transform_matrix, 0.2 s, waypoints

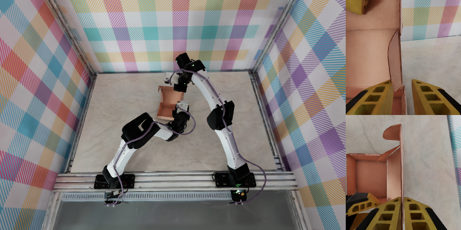R 478 -17 169, 24 38 -89, 97 -15 20, 1. L 420 -54 79, 97 -16 -19, -16 -99 -3, 24. Camera -162 0 963, 50 0 -86, -1 -100 -1
right matrix: 0.058 0.968 0.243 0.478 0.915 -0.149 0.375 -0.017 0.399 0.201 -0.895 0.169; gripper: 0.001
left matrix: 0.186 -0.164 0.969 0.420 -0.058 -0.986 -0.155 -0.054 0.981 -0.027 -0.193 0.079; gripper: 0.024

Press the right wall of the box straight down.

right gripper: 0.000
left matrix: 0.186 -0.166 0.968 0.419 -0.052 -0.986 -0.159 -0.058 0.981 -0.020 -0.192 0.079; gripper: 0.025
